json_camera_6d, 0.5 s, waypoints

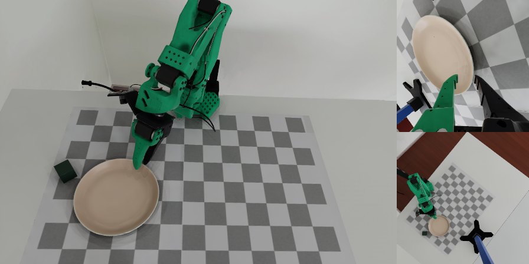R -98 52 503, -32 86 39, 41 -25 88, 21. Camera 469, 7 -61 -79
{"arm": {"position": [-0.098, 0.052, 0.503], "rotation": [-0.855, -0.440, 0.274, 0.409, -0.248, 0.878], "gripper": 0.021}}

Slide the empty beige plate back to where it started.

{"arm": {"position": [-0.101, 0.060, 0.509], "rotation": [-0.855, -0.439, 0.274, 0.409, -0.248, 0.878], "gripper": 0.000}}
